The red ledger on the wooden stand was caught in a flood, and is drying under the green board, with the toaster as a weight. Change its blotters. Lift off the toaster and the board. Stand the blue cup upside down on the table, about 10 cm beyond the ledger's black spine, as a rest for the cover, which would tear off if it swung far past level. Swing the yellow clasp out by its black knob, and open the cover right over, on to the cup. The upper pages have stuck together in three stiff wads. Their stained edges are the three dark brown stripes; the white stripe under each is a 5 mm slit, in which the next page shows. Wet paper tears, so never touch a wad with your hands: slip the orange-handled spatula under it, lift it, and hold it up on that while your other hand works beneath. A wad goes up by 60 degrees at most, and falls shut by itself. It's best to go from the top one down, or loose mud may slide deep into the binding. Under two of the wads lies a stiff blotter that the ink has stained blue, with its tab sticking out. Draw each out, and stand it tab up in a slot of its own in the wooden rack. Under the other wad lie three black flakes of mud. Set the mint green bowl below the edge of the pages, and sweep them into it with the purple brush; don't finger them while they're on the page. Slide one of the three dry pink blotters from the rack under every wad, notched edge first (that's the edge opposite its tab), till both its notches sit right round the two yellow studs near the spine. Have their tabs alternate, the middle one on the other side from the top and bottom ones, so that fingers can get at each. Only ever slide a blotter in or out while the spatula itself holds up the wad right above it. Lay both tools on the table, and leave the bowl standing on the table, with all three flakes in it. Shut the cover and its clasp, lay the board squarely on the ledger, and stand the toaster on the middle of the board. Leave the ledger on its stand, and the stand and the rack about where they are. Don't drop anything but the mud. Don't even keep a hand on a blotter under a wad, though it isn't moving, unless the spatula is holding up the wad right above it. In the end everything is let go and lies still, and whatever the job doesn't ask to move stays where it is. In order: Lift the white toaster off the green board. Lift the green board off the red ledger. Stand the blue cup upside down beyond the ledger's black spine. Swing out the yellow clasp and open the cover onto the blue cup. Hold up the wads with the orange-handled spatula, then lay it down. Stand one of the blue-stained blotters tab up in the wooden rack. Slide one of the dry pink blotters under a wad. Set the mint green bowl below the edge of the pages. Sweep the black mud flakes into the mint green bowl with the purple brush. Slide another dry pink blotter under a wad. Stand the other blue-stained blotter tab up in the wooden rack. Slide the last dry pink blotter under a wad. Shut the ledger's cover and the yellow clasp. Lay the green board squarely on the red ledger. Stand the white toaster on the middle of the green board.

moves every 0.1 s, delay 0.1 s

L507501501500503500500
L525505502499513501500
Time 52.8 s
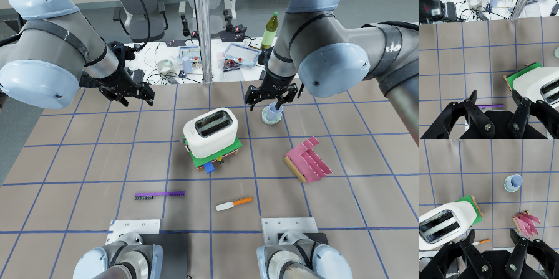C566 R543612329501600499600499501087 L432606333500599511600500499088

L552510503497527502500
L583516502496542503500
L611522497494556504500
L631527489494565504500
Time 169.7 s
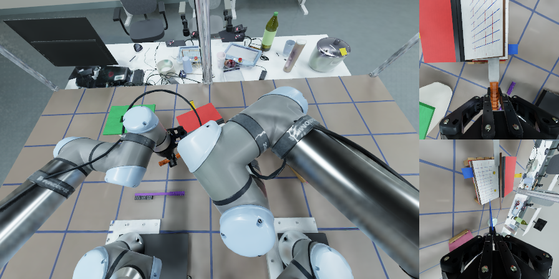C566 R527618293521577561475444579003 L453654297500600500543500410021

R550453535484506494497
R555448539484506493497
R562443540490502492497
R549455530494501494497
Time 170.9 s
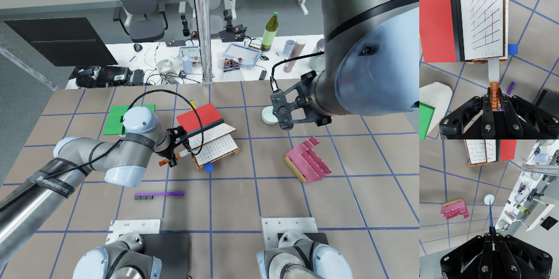C566 R566583316534578552468458585003 L453654297500600500543500410021

R516485507502498498497
R508492503
R504496501
R502497500
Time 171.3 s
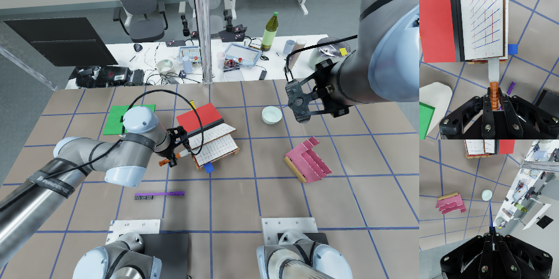C566 R571578319535576554465457583003 L453654297500600500543500410021

hold
hold
hold
hold
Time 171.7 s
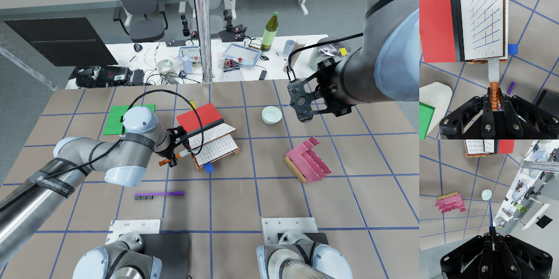C566 R571578319535576555465456583003 L453654297500600500543500410021

R501504502499502501497
R507514507497506503497
R517529514494514506497
R529547522489522509497
R542564528486531512497
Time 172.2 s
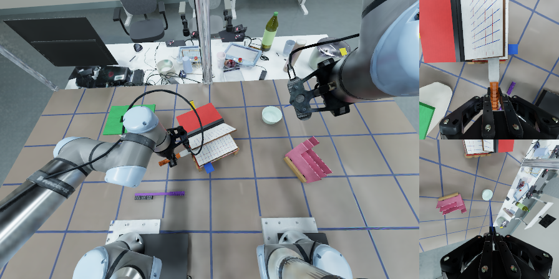C566 R573580320536578552470457585003 L453654297500600500543500410021

R554580530482540514497
R565594529480547515497
R574603525478554515497
R559582517483543512497
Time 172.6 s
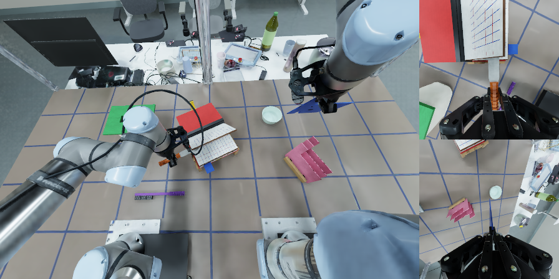C566 R585598327539588529502468595003 L453654297500600500543500410021

R562585511482546511497
R565587504481548509497
R570593498479552508497
R572596493477555507497
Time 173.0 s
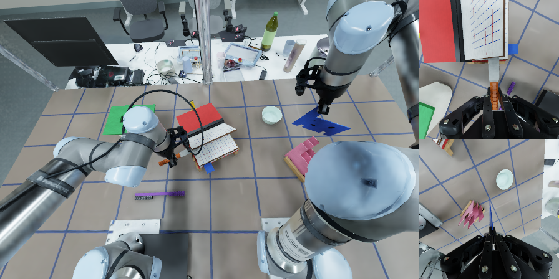C566 R600619331535594500542485590003 L453654297500600500543500410021

R569591488478553505497
R561581484479548504497
R550567484482540502497
R536550486486529501497
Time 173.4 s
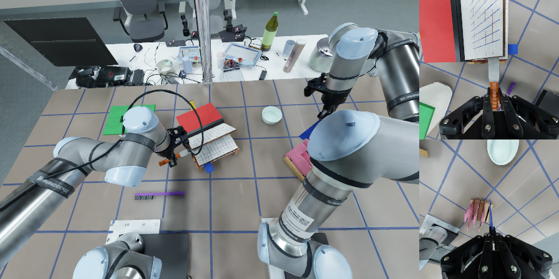C566 R617640328524592470576502564003 L453654297500600500543500410021

R523533490491519501497
R513520494494511500497
R506511497497505500497
R503506498498503500497
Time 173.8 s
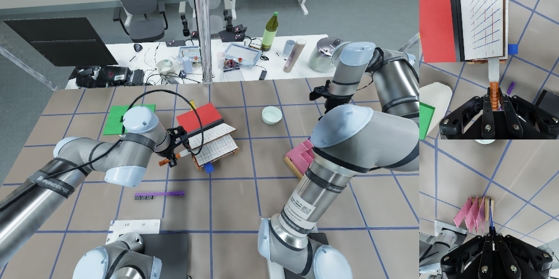C566 R624650326516589458587507548003 L453654297500600500543500410021

R501503499
R501502499
hold
hold
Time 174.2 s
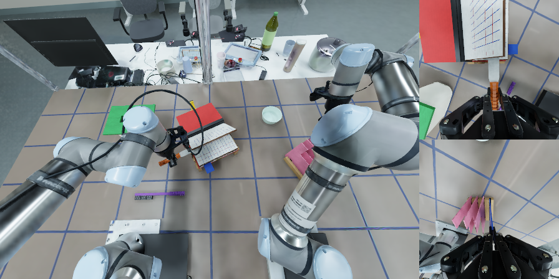C566 R624651325515589456588508546003 L453654297500600500543500410021

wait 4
R500501500
R500502500
R500503500
R500503500
R500504499
R500504499
R500505499
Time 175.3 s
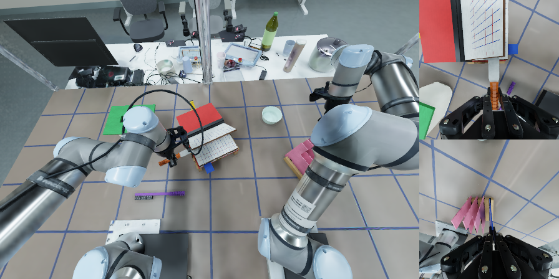C566 R624651325515589456588508546003 L453654297500600500543500410021

R500505499
R500504499
R500504499
R500504499
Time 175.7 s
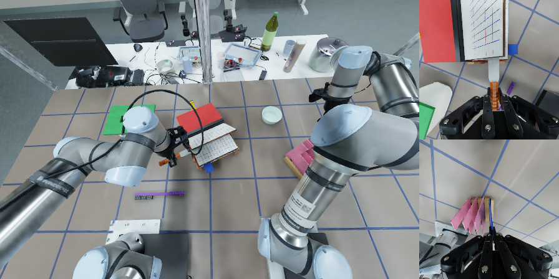C566 R624652325515589456588508546003 L453654297500600500543500410021

R500504499
R500505499
R500505500
R500505500
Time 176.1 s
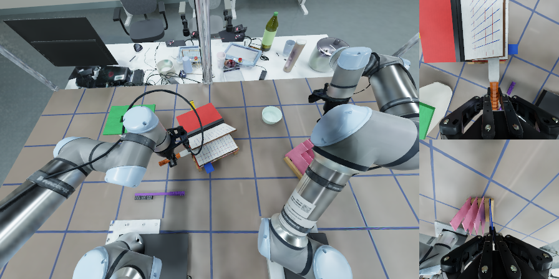C566 R624653325515589456588508546003 L453654297500600500543500410021

R500505500
R500505500
R500505499
R500505499
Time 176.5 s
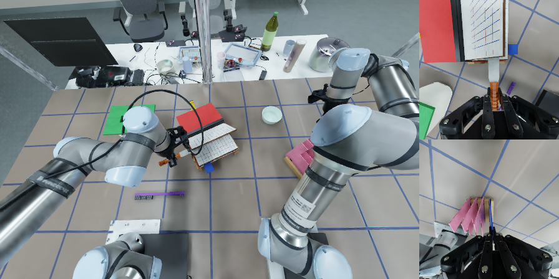C566 R624654325515589456588508546003 L453654297500600500543500410021

R500505499
R500505500
R500505500
R500505500
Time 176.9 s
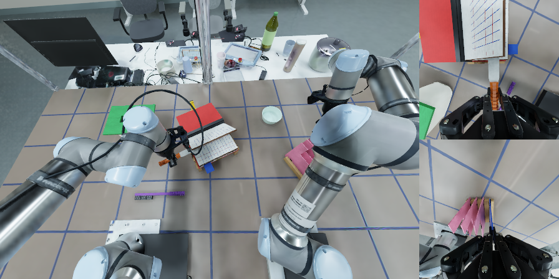C566 R624655325515589456588508546003 L453654297500600500543500410021

R500505500
R500504499
R500504499
R501504498501500501497
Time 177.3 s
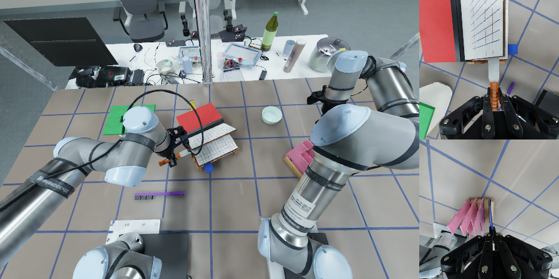C566 R624656325515589456588508546003 L453654297500600500543500410021

R501504498
R501504497
R501502497502500501497
R501502497
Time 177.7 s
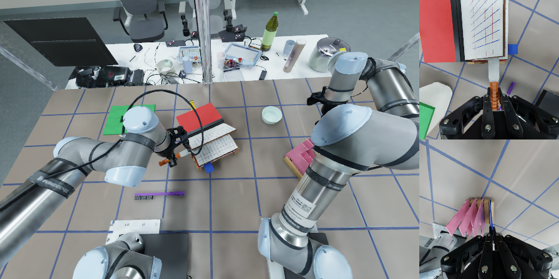C566 R624657325514589457588508546003 L453654297500600500543500410021

R501502497502500501497
R501502497
R501502497502500501497
R501502497
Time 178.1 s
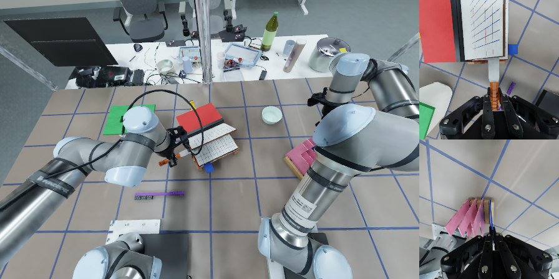C566 R625658324514590458588508547003 L453654297500600500543500410021

R501502498502500501497
R501502498
R501502498503500501497
R501502497
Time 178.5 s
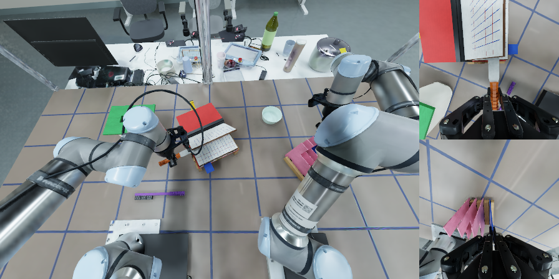C566 R625659324513590459588508547003 L453654297500600500543500410021

R501503497
R501503497502500501497
R501503497
R501502498
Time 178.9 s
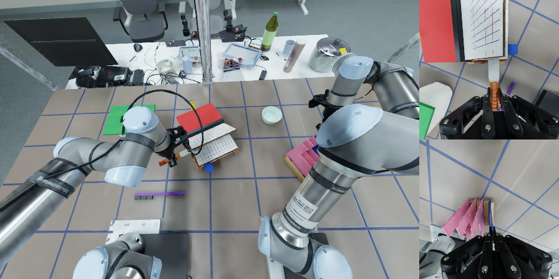C566 R625660323513591461588508547003 L453654297500600500543500410021

hold
hold
hold
hold
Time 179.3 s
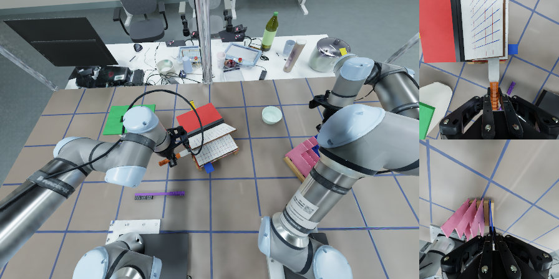C566 R626660323512591461588508547003 L453654297500600500543500410021

hold
R500499500501500500518
R500499500501500500518
R500499500501500500518
R500500500500500500518
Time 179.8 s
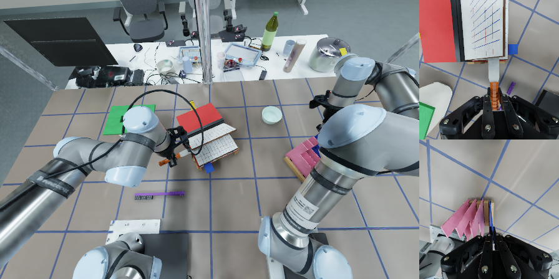C566 R626660323512592462588508547009 L453654297500600500543500410021

R500500500500500500506
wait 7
R496482498
R491463495
R486464493501500499500
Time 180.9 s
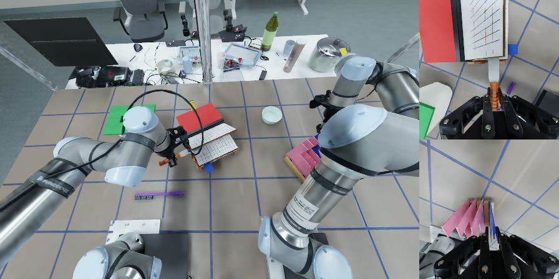C566 R625659322512592462588508547021 L453654297500600500543500410021

R482470491
R480481490
R478490488501500498500
R478495488
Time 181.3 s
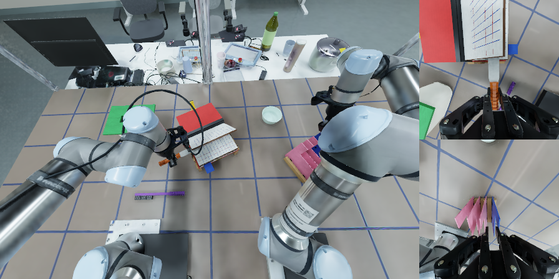C566 R622651321513592462588507547021 L453654297500600500543500410021

R478498488
R478499488501500498500
R478499488
R478499488502500498500
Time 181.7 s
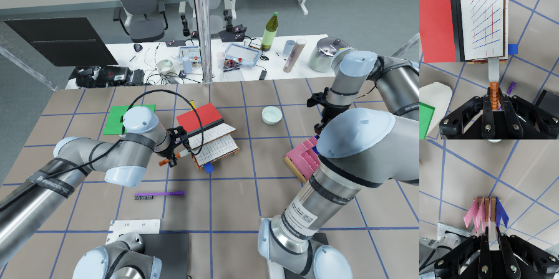C566 R616651318514592463588506547021 L453654297500600500543500410021

R478500488
R478500488502500498500
R478500488
R477500488501500498500
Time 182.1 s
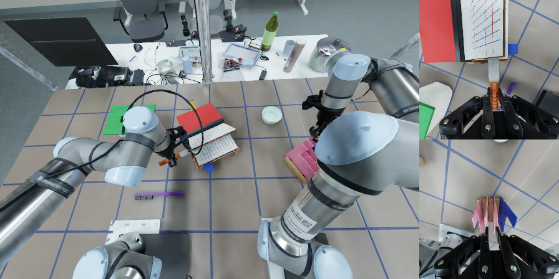C566 R611651315515592464588504547021 L453654297500600500543500410021

R478500488
R478500489501500498500
R480500489
R483499491
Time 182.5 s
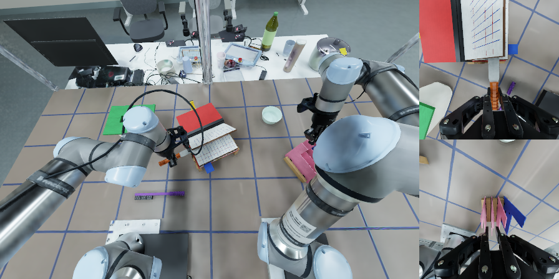C566 R606651312516592464588503547021 L453654297500600500543500410021

R487503493
R491507495
R493510496
R495511497
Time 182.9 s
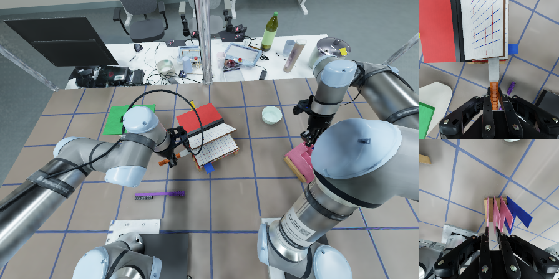C566 R603652310517592465588502547021 L453654297500600500543500410021

R496511498501500499500
R496510498
R497510499
R497509499
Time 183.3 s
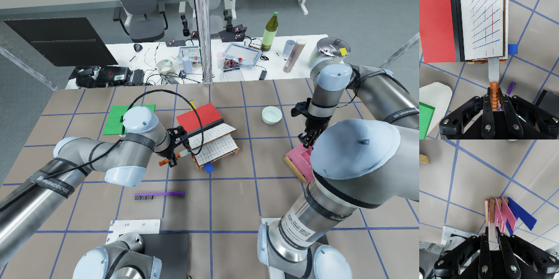C566 R602654310518592465588501547021 L453654297500600500543500410021

R498508499
R498508499
R498508499
R498507499
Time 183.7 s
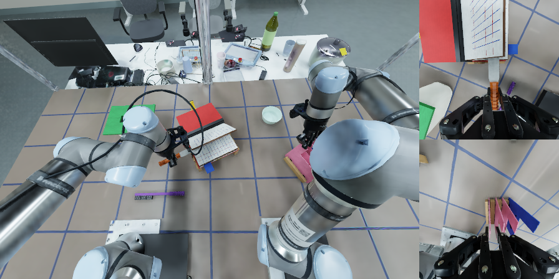C566 R601656310518592465588500547021 L453654297500600500543500410021

R498506499
R498506499
R499505499
R499505499
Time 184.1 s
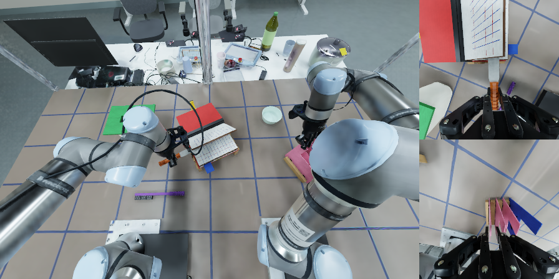C566 R601657310518592465588500547021 L453654297500600500543500410021

R499505499
R499505499
R498505499
R498505499
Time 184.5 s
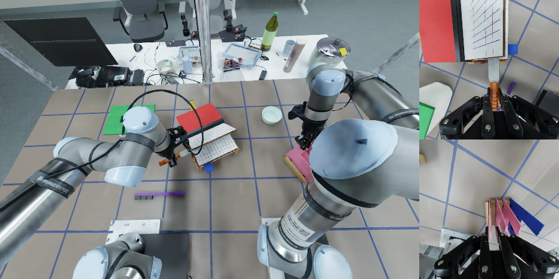C566 R601658309518592465588500547021 L453654297500600500543500410021

R498505499
R498505499
R499505499
R499504500
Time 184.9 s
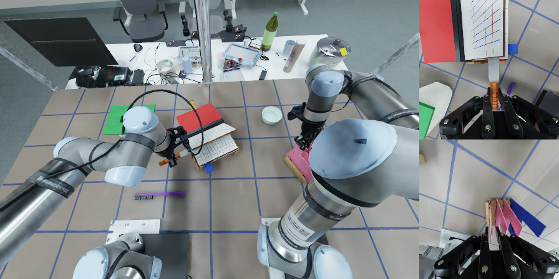C566 R601659309518592465588500547021 L453654297500600500543500410021

R499503500
R499502500
R499502500
hold
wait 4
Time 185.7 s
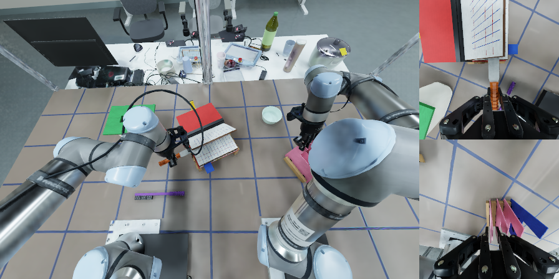C566 R600660309518592465588500547021 L453654297500600500543500410021

hold
R500500500500500500478
R500499500500500500478
R500499500500500500478
hold
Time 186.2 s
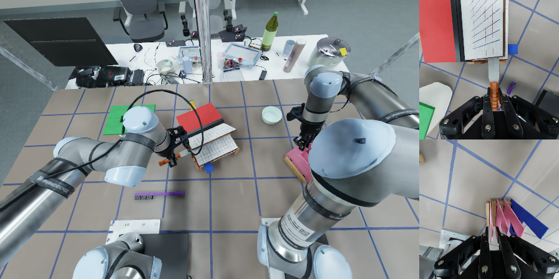C566 R600660309518592465588500547007 L453654297500600500543500410021

R500499500500500500493
hold
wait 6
R498481500501499499497
R496462501
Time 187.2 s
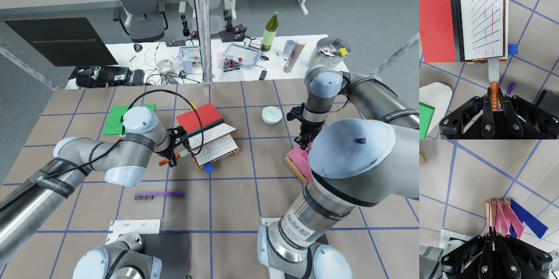C566 R600660309518592465588501547003 L453654297500600500543500410021

R482452503505493498497
R470449505509487497497
R458450506512482496497
R450453507515479495497
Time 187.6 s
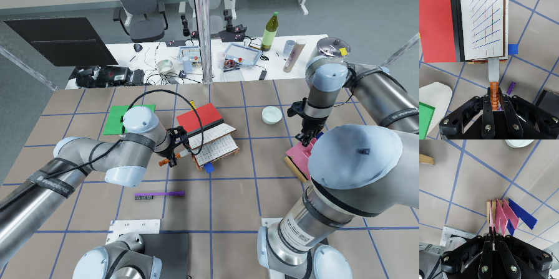C566 R597650310521593470586498551003 L453654297500600500543500410021

R446454507516477495497
R444455508517477495497
R443455508517476494497
R443455508517476494497
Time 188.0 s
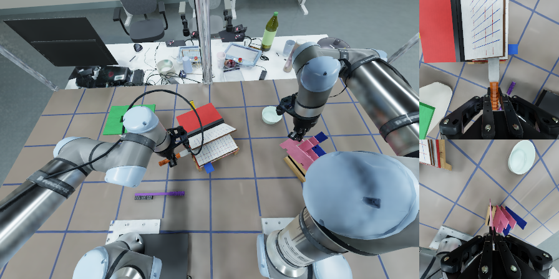C566 R582638312530595489573485566003 L453654297500600500543500410021

R442455508517476494497
R442455508517476494497
R456466506513482496497
R470477504509488497497
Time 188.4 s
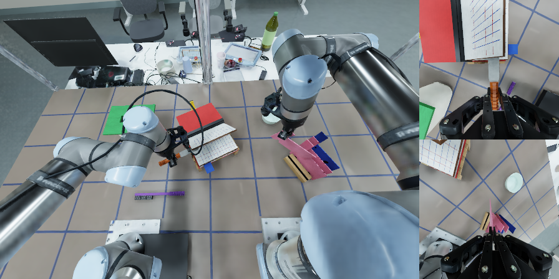C566 R570628314534594506560473576003 L453654297500600500543500410021

R483487502505493499497
R492494501502496499497
R496497501
hold
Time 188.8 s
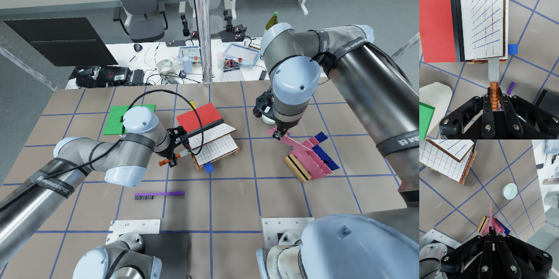C566 R565624314535593514553468578003 L453654297500600500543500410021

hold
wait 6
R497502499501499500497
R486506498503495498497
R469513496506488495497
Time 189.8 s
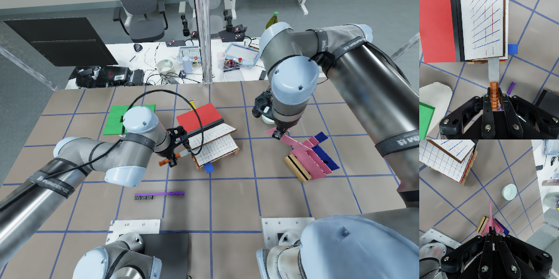C566 R564624315535592514552468579003 L453654297500600500543500410021

R448519492510480492497
R428524485514473490497
R410528476518467488497
R398530464522462488497
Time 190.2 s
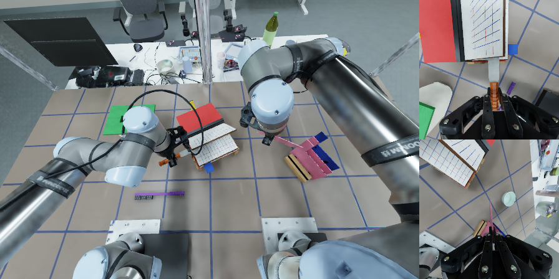C566 R553628313538589526538459583003 L453654297500600500543500410021

R390530450525459489497
R390528436528458491497
R416520446522468494497
R422518437522469496497
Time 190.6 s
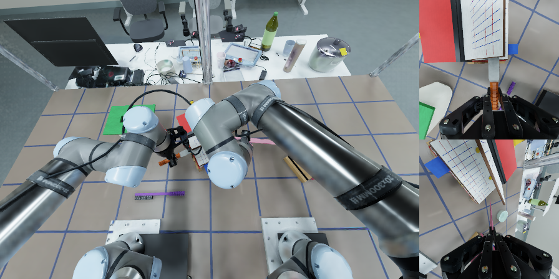C566 R528636303533578554506441581003 L453654297500600500543500410021

R430516431521471497497
R435515424521471498497
R443513423521472500497
R455510430518476501497
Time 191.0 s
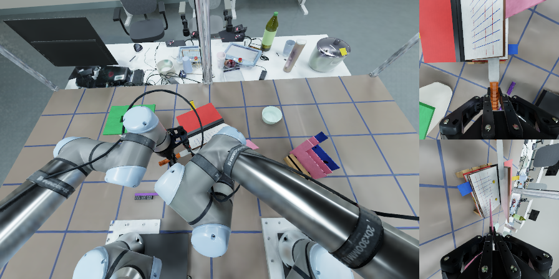C566 R510640288519565573485428568003 L453654297500600500543500410021

R469507445514482501497
R481504463509489501497
R490502478505494501497
R495501488502497501497
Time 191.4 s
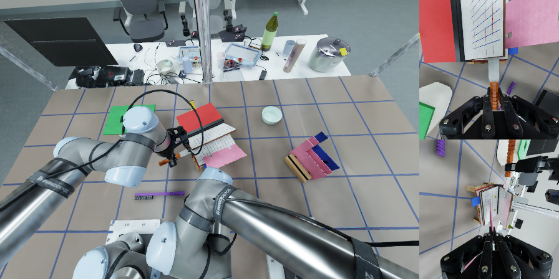C566 R501642274506555583476420555003 L453654297500600500543500410021

R498500494
R499499497
hold
hold
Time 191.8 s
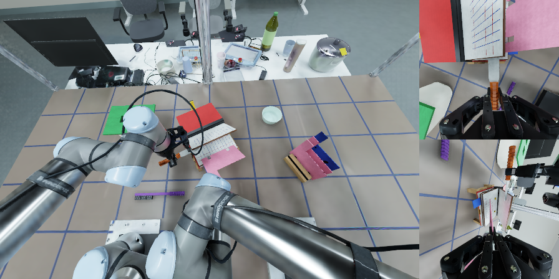C566 R500642272504555584475419554003 L453654297500600500543500410021

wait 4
R500506502504500501497
R499512504507500503497
R499517506510500504497
R498520507511500505497
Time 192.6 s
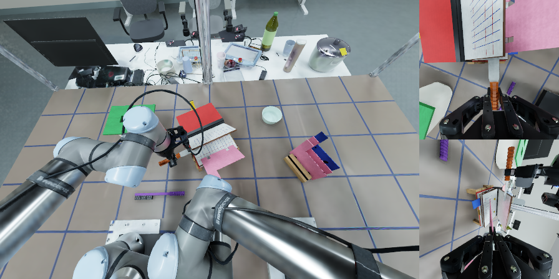C566 R500643272503552585476418552003 L453654297500600500543500410021

R499518506510500504497
R499519506510500504497
R499520506510500504497
R499521506511500505497
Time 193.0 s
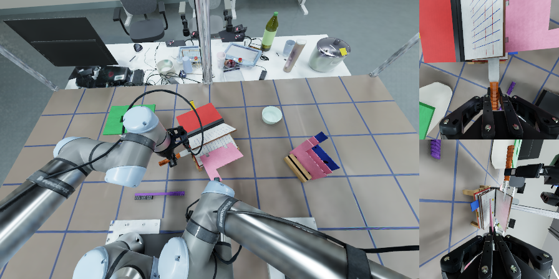C566 R500648274501545589480413544003 L453654297500600500543500410021

R498522506512500505497
R499519505510500504497
R499519505511500504497
R499520505511500504497
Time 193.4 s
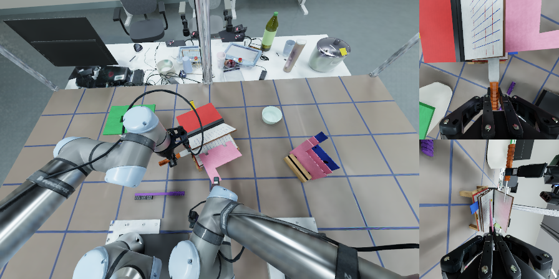C566 R499652275499536593484408536003 L453654297500600500543500410021

R499521506512500505497
R498522506512500505497
R499519506510500505497
R499520506510500505497
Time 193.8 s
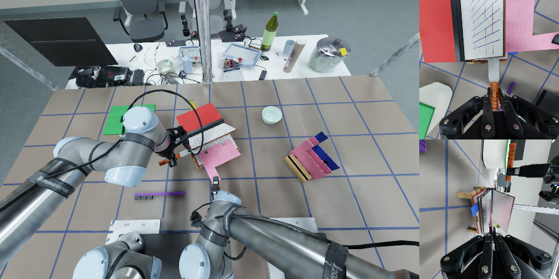C566 R499657276497527596487404527003 L453654297500600500543500410021

R499520506510500505497
R500520506511500505497
R500519506511500504497
R500518505510500504497
